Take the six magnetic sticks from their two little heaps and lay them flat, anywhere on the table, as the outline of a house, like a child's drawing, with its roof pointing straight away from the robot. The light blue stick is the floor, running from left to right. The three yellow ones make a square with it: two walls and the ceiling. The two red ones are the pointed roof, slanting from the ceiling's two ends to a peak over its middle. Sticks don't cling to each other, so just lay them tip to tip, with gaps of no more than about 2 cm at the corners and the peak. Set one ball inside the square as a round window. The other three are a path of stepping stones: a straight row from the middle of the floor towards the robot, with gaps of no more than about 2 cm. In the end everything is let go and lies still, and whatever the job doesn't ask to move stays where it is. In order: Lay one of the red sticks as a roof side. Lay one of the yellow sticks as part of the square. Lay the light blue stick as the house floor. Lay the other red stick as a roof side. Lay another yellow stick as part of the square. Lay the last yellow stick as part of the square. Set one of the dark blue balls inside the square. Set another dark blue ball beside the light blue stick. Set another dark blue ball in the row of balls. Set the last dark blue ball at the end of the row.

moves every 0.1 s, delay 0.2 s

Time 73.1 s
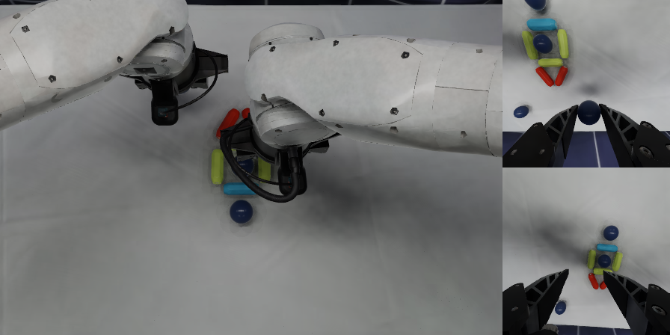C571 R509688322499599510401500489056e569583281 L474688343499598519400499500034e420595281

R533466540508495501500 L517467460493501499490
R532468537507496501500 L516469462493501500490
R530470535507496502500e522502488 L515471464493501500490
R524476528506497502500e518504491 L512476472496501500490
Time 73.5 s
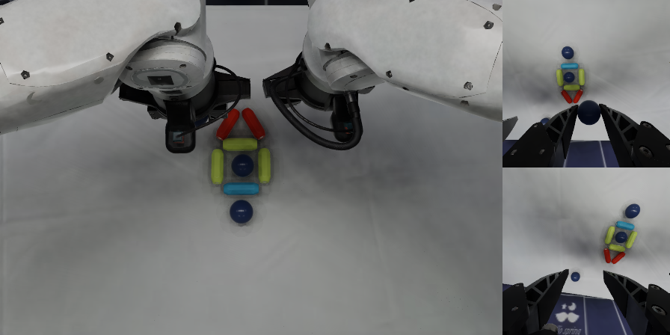C571 R521676337496598520402500479056e577578276 L481675325500600506400500500034e417589279

R519483521504499502500 L510481479498501500490
R509491510 L506490489
R503495505 L503496498
R500498501
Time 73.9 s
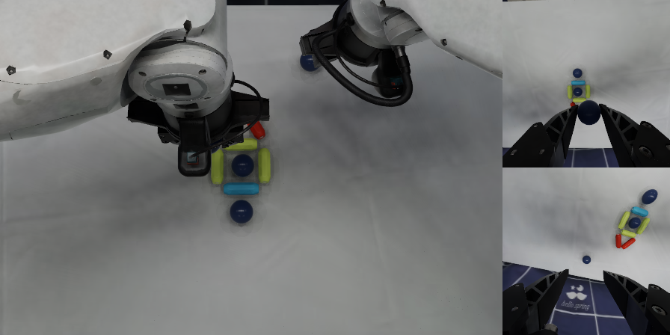C571 R529668347493596526403500475056e583579273 L486667314500600500400500501034e417585278

R500498501
R499498501
R499498501
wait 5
R498508506 L502508493
R496516511 L504516487
R493527513 L505526480
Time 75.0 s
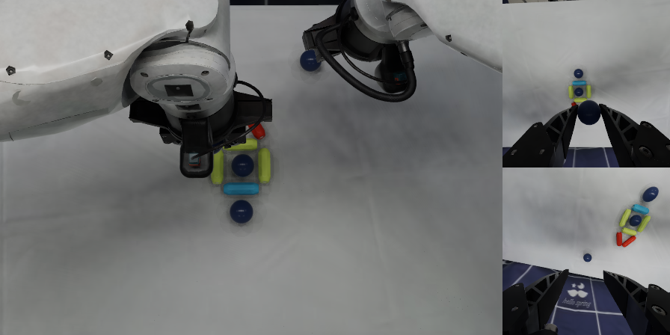C571 R530667348493596527403500475056e583579274 L486667314500600501400500501034e417585278

R491531515 L506530478
R492533514 L506531477e506507504
R492533512 L505530478e506508504
R492532510 L503529481
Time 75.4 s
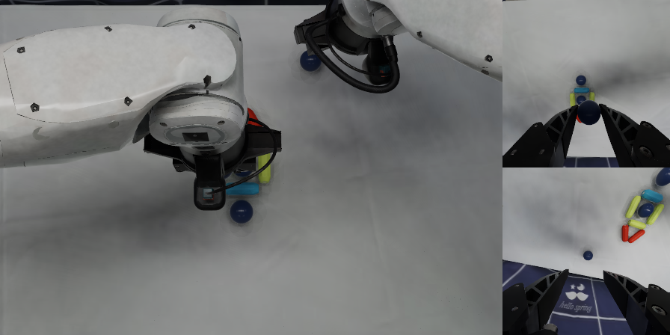C571 R528676355493596527403500475056e578585278 L489676308500600501400500501034e418588279

R493531510 L504529481
R494529509 L504527482
R494528508 L503526484
R495527506 L503525486
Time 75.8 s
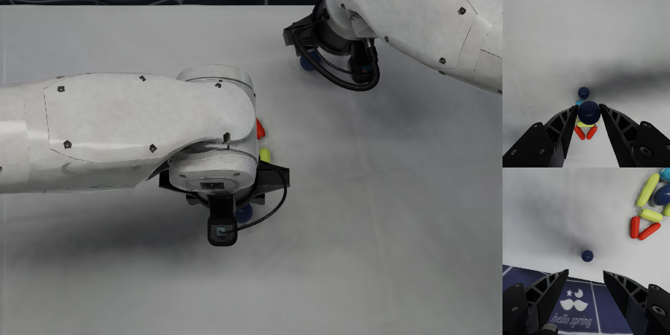C571 R525686360493596527403500475056e571592282 L492687301500600501400500501034e420592281

R495527505 L502524486
R496525504 L502522487
R496524503 L502521488e502518501
R497522502 L501520490e502518500
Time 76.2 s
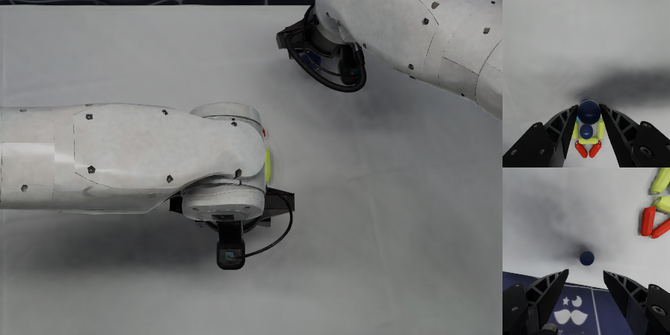C571 R523695364493596527403500475056e565599284 L493696296500600501400500501034e423597282

R498521501 L501518491
R499514499 L500511495
R499512498 L500510497
R499511499e492503501 L500511498
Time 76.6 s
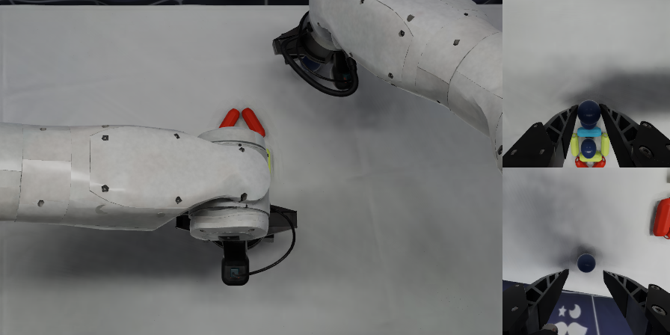C571 R523702365493596527403500475056e561604285 L494702293500600501400500501034e424602283

R500511498e492503501 L499511497
R499508499 L499509498
R499507499 L499508499
R500508498 L498508499
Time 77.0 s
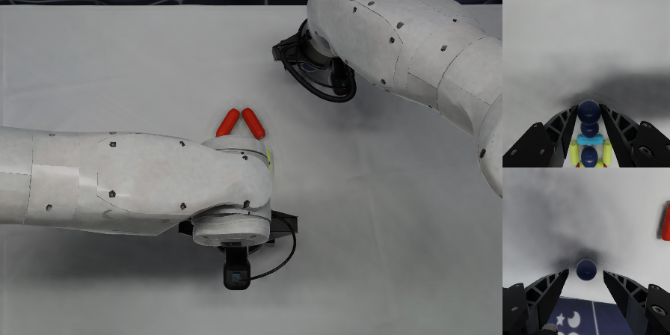C571 R523706365493596527403500475056e559606285 L495706292500600501400500501034e425604283

R500507498 L498507499
R500507499 L499506499
R500508499 L499506500
R500507498 L499506500
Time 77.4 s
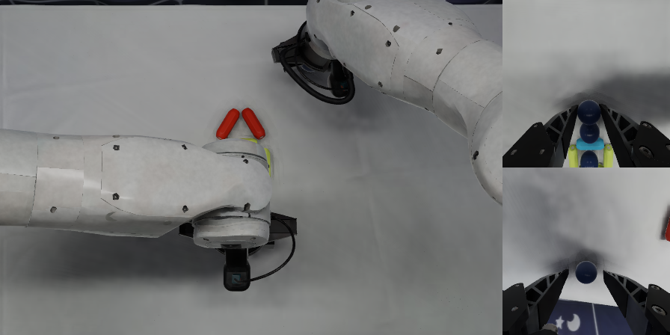C571 R523708365493596527403500475056e558607285 L495708292500600500400500501034e425605283

R500504498 L499504499
R500503498 L499503499
R500502498 L498502499
R500502498 L498502499
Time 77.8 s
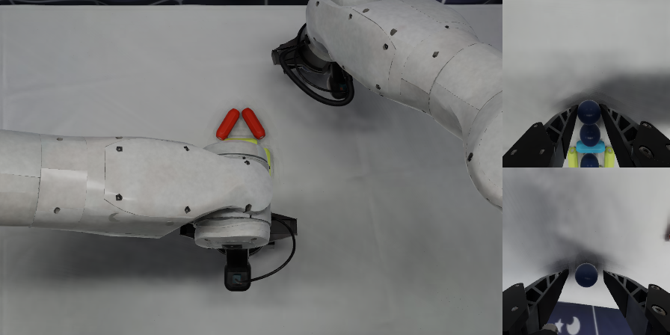C571 R523709365493596527403500475056e557608285 L495709292500600500400500501034e426606283

R500502499 L499502499
L499502499
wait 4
R500500500500500500468 L500500500500500500514
R500500500500500500468 L500499500500500500511
R500500500500500500481 L500499500500500500507
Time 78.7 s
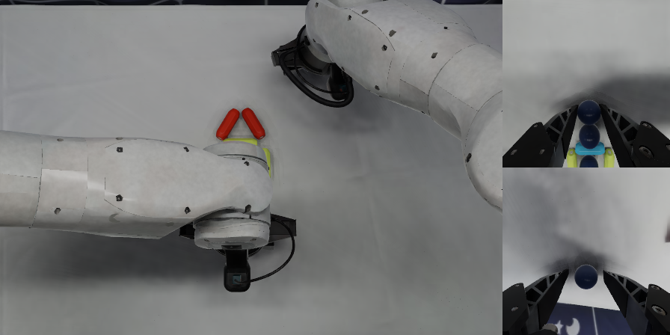C571 R523710365493596527403500475050e557608285 L494709292500600500400500501035e426606283

R500500500500500500491
R498492496499500500491 L500492500
R497484492499500500491 L500484500
R492474482498500500490 L493475502
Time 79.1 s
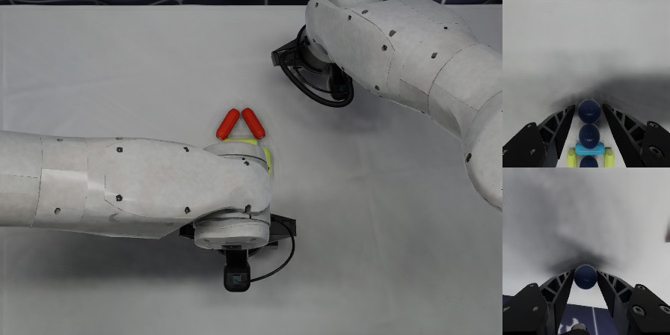C571 R522709364493596526403500475034e558607285 L494709292500600500400500501044e425605283

R489469473497500499490 L485472502
R484465465496500499490 L471469503
R483463461495500500490 L462467502
R482462459495499500490 L456466503e452485473
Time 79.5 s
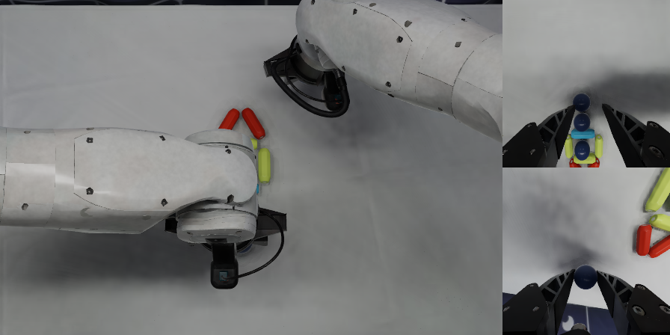C571 R519701354495598521403501475034e563599285 L489700292500600500400500501044e419600280

R484463459496499499490 L455467502e453489468
R483463458496500499490 L456467503
R482463459495500499490 L456467503
R482463459495499499490 L454467503
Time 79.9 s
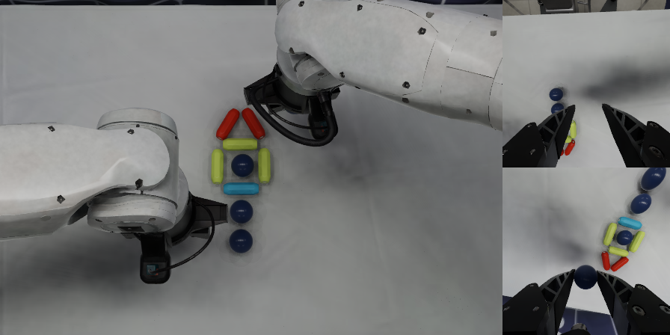C571 R513688336497599513403500475034e568587282 L471687292500600499400500501044e401594269

R482464458496499499490e506481492 L453468503
R483467460496499499490e506485493 L456470503
R483470461495500500490 L458471503
R487475470497500500490 L467477503
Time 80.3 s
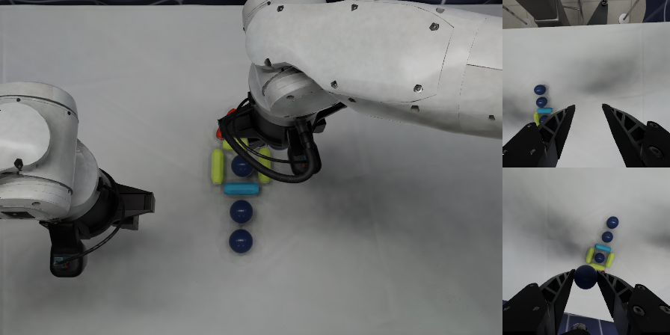C571 R507675318500600505403501475034e570578279 L452675292500600499400500502044e387591252

R490479477498499500490 L475482503
R495489488 L487490502
R498495498 L496495503
L500498501
